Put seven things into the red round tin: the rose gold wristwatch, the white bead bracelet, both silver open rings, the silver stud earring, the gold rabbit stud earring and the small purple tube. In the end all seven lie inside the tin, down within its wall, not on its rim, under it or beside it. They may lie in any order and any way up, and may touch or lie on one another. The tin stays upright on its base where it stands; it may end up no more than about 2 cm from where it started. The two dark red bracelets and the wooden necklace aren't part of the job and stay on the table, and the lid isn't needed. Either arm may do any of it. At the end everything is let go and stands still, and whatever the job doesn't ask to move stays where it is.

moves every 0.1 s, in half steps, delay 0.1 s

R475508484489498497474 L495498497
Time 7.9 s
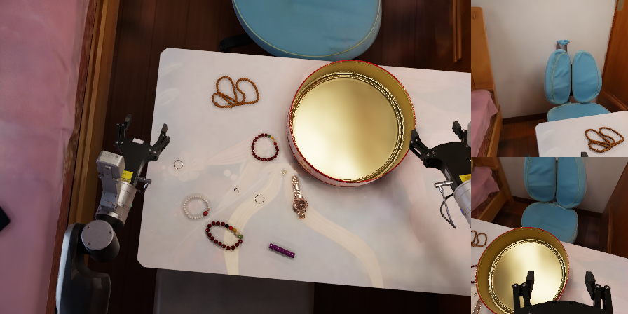C581 R595760304485557580598500519070e624749179 L461794315527528592596497473069e430782177

R450518471476498495474 L489496497
R456506479484496494483e521458521 L489498497
R460504483490496495500e530432510 L484496494
R456526469481498493500 L479494492
R444534464477496494500 L474494489
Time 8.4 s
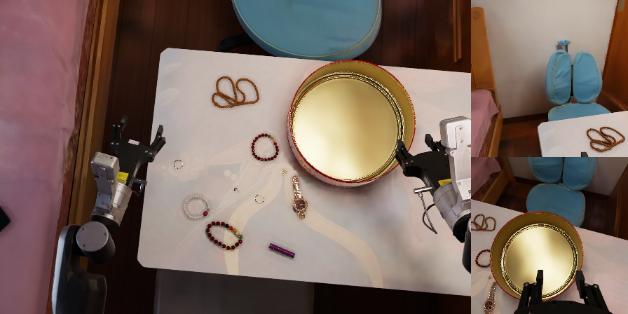C581 R584764297485570570598501520045e627742184 L459793314527528592596496473069e429781176

R465516481488498493500e524398518 L481496493
R468516482488498493500e516428525 L477494492
R458530471481498493500 L468490489
R444524473484496494500 L461490487
R450508487494496500500 L474492491
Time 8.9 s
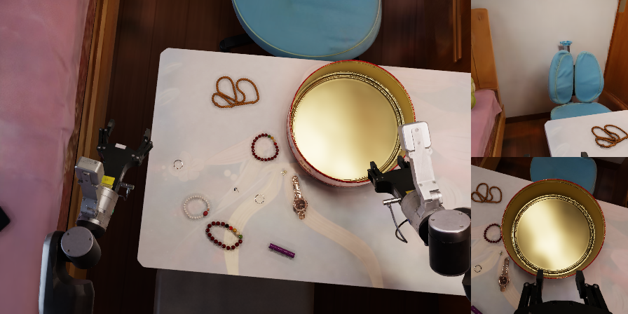C581 R574773289489582557598499520045e630731191 L452791312527528592596496473069e426779173

R456514486491496498500e494512537 L472492489
R453532476484498496500e491510546 L463490486
R445534475484496496500 L454488484
R460518485491496498500 L469492488
R460524483491498498500 L469492488
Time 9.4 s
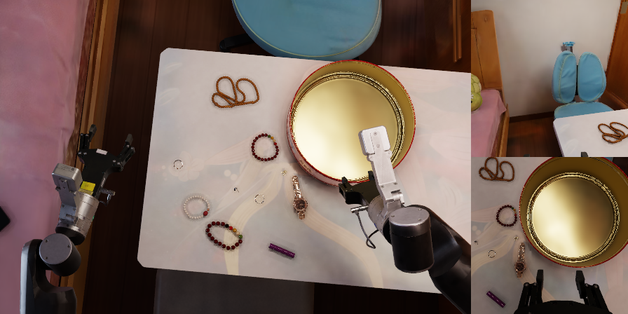C581 R562780284490588546597499523045e627738203 L444789309527528592596496473069e423776169

R455540476487500498500e492490544 L461488487
R446544472483496499500 L452486485
R469524486491496496500 L468490489
R472528489493498496500 L469492488
R466546483489500497500 L463488486
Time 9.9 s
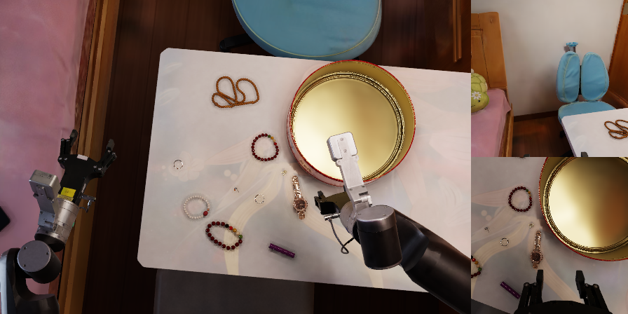C581 R552789278491593536597500524045e625737213 L435786305527528592596496473069e420774166

R460554478487498498500 L454488484
R476532488493498498500 L470492490
R481536491493498498500e489492528 L468494489
R478552490493500496500e484496532 L458490483
R483542490493498498500 L461492487
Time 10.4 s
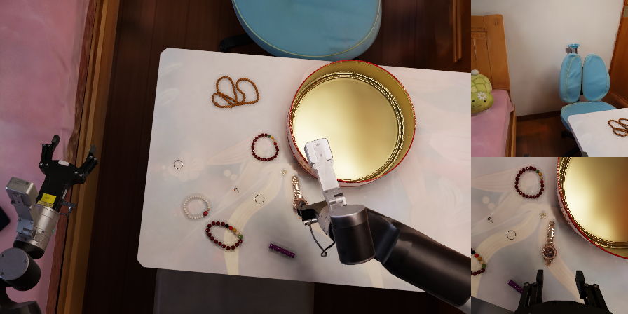C581 R545801274493596527597500525045e621736220 L426783302527528592596496473069e418771163

R485538492 L466494489
R493542496 L470492490
R491540490e495496512 L472494491
R496532493e496488514 L481496493
R501524504 L488498495
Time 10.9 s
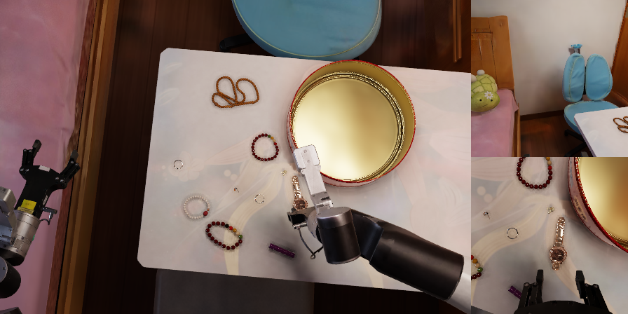C581 R542811272492597525597501526045e619738224 L419781300527528592596497473069e416769161

R501522502 L491500496
R499518498 L493500498
R501516496 L496500499
R501516498e498488509
R502516499e497486511
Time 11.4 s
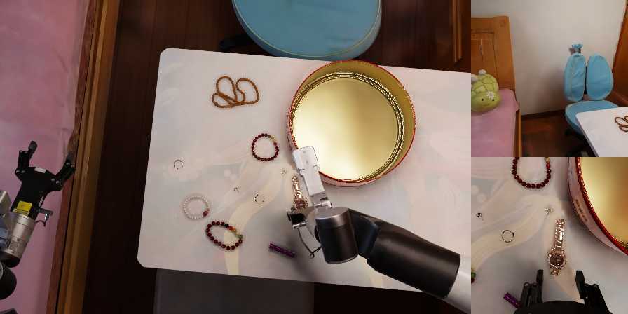C581 R542815272492597525597501526045e619738224 L417781299527528592596497473069e415768161

R504512507
R501510504
R500506500
R499504498
hold
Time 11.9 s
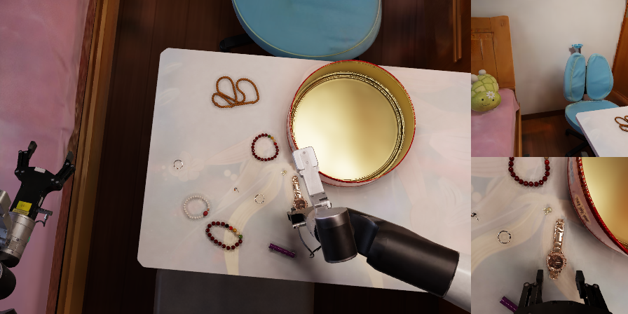C581 R543817273493597525597501526045e619736225 L417781299527528592596497473069e415768161

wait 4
R497502505
R494504508
R493502506
R493504506
R494506508501502498500
R495506506e492490517
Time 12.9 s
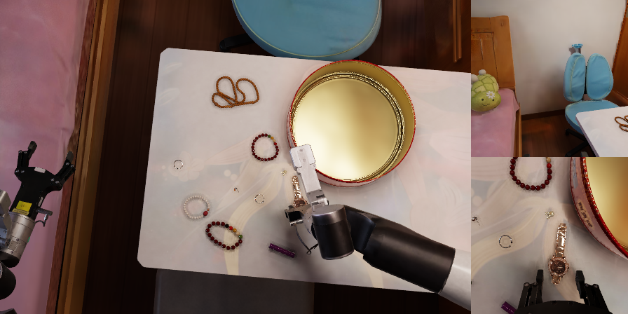C581 R541819274493597525597500525045e617737227 L417781299527528592596497473069e415768161

R497508503e496486514
R502508506
R501506504
R501508502
R499512502
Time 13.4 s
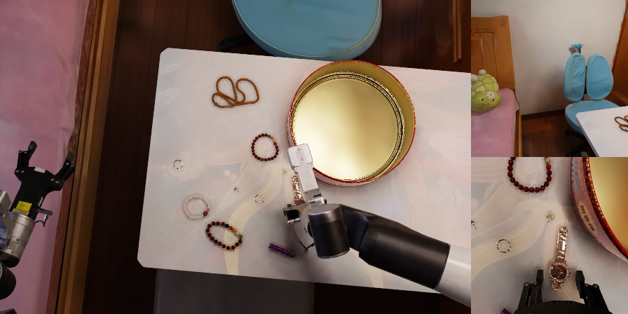C581 R541821275494596526597500525045e616736229 L417781299527528592596497473069e415768161

R500512500
R499510498
R499512498e498492507
R500510500e496490509
R501504504
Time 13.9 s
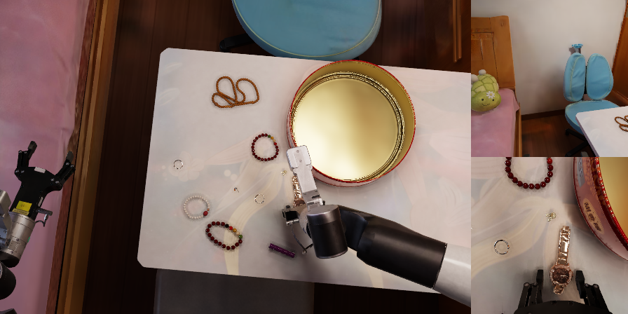C581 R541824274494597525597500525045e615737230 L417781299527528592596497473069e415768161

R501502504
R501504502
R501504502
R500506500
R500506500
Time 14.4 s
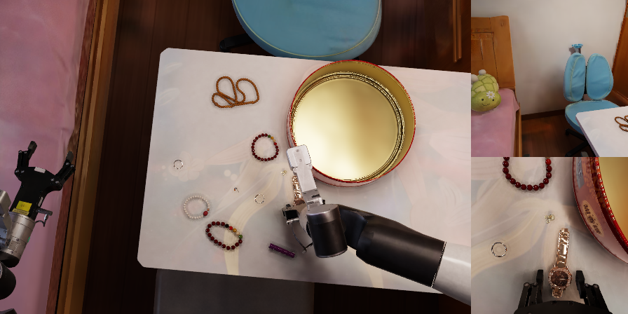C581 R541825275494596526597500525045e615736231 L417781299527528592596497473069e415768161

R499506498
R500500500
R500500500
R500498500
R502496499
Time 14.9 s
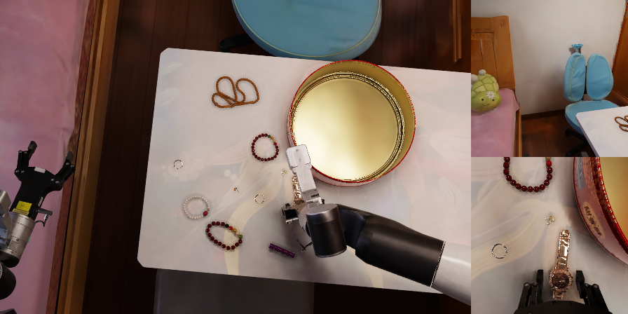C581 R540825275494596526597500525045e615736231 L417781299527528592596497473069e415768161

hold
hold
hold
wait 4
R500500500502500499460
R500498500502500499460
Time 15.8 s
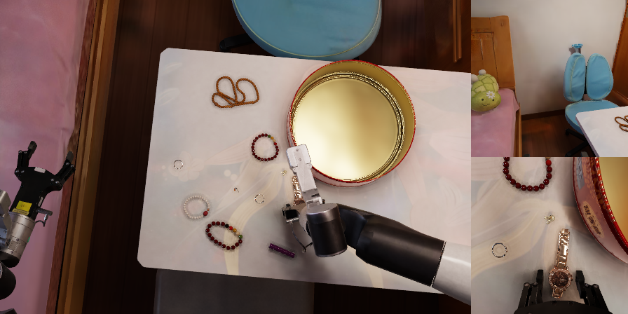C581 R541825275494596526597499525038e615736231 L417781299527528592596497473069e415768161

R500500500500500500468
R500502500500500500472
R500502500500500500472
R500500500500500500472
R496470493
R494438485
R495406497502494499490
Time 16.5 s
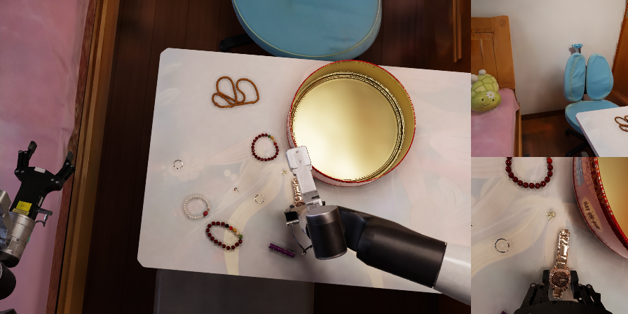C581 R540821273495597525597499525029e616734231 L417781299527528592596497473069e415768161

R500392508501490496490
R510392541504488493490
R518400561504484493490
R523434572504486493490
R524462576505490494490e490450517
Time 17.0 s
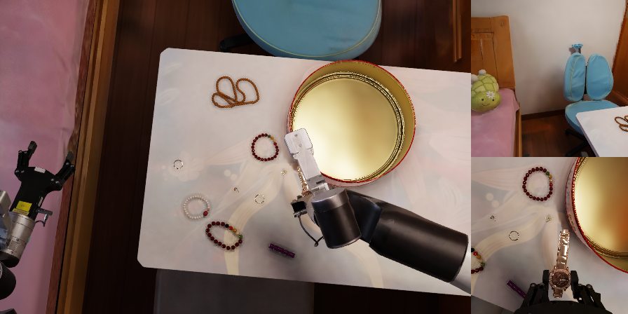C581 R543797279497597524593494536029e617724232 L417781299527528592596497473069e415768161

R522478569501490496490e487452518
R520482546503494495490
R517502545501496496490
R520520555498492494490e483490520
R525526564498494494490e480494523
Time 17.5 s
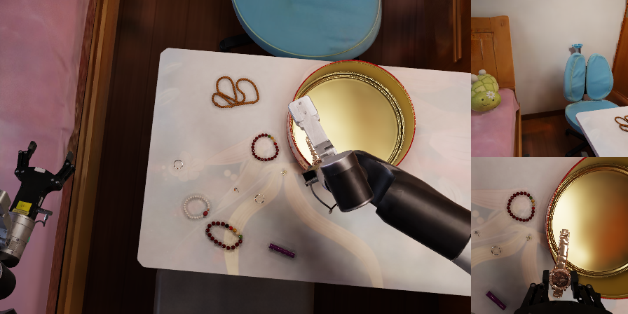C581 R548794294499597524590491543029e614717236 L417781299527528592596497473069e415768161

R518512541
R514524533501498498490
R514544542499494498490
R517552543e479512521
R514556540498498499490e477508521
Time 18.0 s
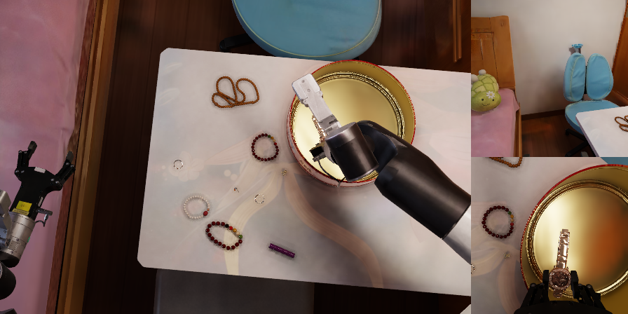C581 R553801306500597524587488547029e610719240 L417781299527528592596497473069e415768161

R518554539
R509542522
R506540513
R505538517e483496513
R506534513e483490513
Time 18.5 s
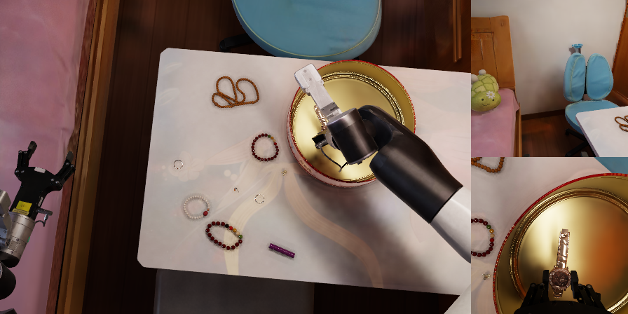C581 R555812314500597524587488548029e606722244 L417781299527528592596497473069e415768161

R508524514
R503522512
R504522507
R502520506e490492509
R501516504e488488510
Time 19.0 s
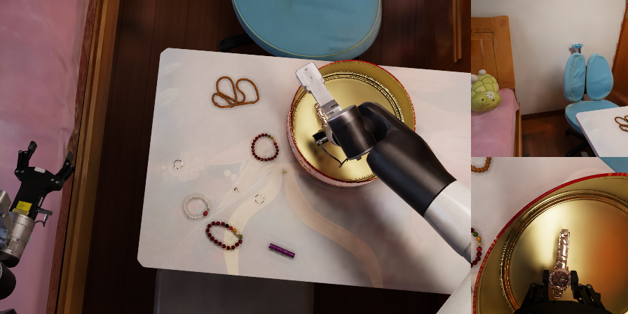C581 R557818316501597524587488548029e603722246 L417781299527528592596497473069e415768161

R502512506
R502512508
R502514506
R501512502
R500508500
